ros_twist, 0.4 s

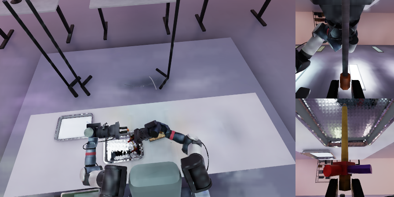R 317 145 183, -1 79 -61, -100 -1 1, 17. L 323 163 369, 1 -100 -3, 100 1 -1, 15. Camera -94 23 1422, 53 -3 -85, -9 -100 -2

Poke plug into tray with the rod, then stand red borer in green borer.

right_twist: {linear: {x: 0.001, y: 0.001, z: 0.000}, angular: {x: 0.00, y: 0.00, z: 0.00}}
right_gripper: {position: 0.000}
left_twist: {linear: {x: -0.003, y: -0.003, z: -0.011}, angular: {x: 0.00, y: 0.00, z: 0.00}}
left_gripper: {position: 0.000}
